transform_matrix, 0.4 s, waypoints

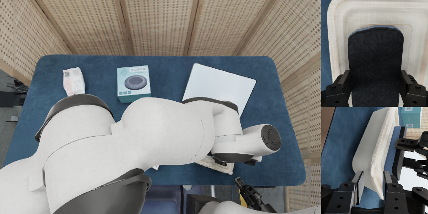R 151 -340 64, 78 54 -31, 25 18 95, 22. L 275 -247 75, 3 14 -99, -98 22 0, 49. Camera 145 -5 847, 38 2 -93, 8 -100 1
right matrix: -0.570 0.253 0.782 0.151 0.822 0.175 0.542 -0.340 0.000 0.951 -0.308 0.064; gripper: 0.022
left matrix: -0.218 -0.976 0.026 0.275 -0.966 0.220 0.136 -0.247 -0.138 0.004 -0.990 0.075; gripper: 0.049

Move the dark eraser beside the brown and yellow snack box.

right matrix: -0.571 0.254 0.781 0.151 0.821 0.172 0.545 -0.340 0.004 0.952 -0.307 0.064
left matrix: -0.214 -0.977 0.024 0.274 -0.967 0.215 0.139 -0.245 -0.141 0.007 -0.990 0.076; gripper: 0.035
